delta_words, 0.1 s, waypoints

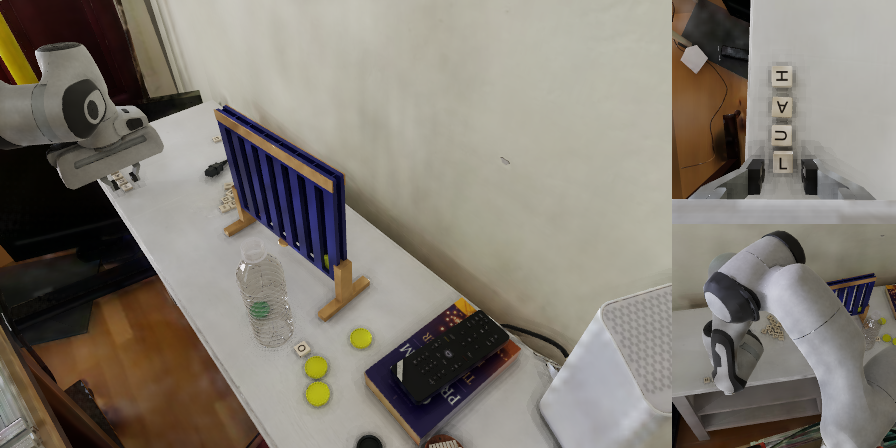R -475 545 722, 0 100 -1, 76 0 65, 31. Camera 566, -3 69 72, 100 4 0

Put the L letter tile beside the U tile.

R up 63 near 1 ccw 1 open 24
